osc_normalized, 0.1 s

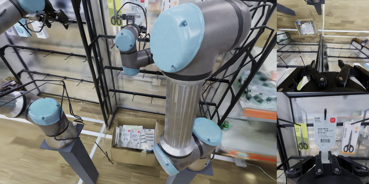R 501 20 1117, 98 1 -20, 1 -100 -1, 30. L 370 395 1145, 48 1 -88, -1 100 1, 87. Camera -346 -122 1453, 71 11 -70, 15 -99 0

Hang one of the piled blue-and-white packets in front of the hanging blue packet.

[0.076, -0.003, -0.003, 0.001, -0.012, 0.000, 0.55, 0.000, 0.000, 0.000, 0.000, 0.000, 0.000, -0.99]
